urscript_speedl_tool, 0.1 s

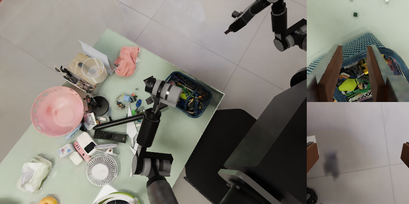R 413 988 688, -22 96 17, 67 2 74, 74. L 29 983 283, 14 99 10, -42 -3 91, 21. Camera 1146, 0 96 27, 100 0 0

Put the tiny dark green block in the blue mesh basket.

speedl(in_tool([0.000, 0.000, 0.000, 0.00, 0.00, 0.00]), a=5) # right
rq_move(0) # right
speedl(in_tool([0.033, -0.006, 0.161, -0.01, -0.05, -0.13]), a=5) # left
rq_move(183) # left
